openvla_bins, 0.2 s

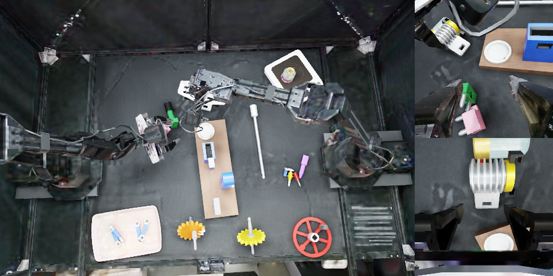R -10 -129 1056, 2 15 99, 97 25 -6, 55. L -111 -21 985, 76 -27 59, 36 93 -4, 55. Camera 1053, 0 -23 -97

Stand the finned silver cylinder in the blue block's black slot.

128 129 135 128 128 128 255 128 128 128 128 128 128 255
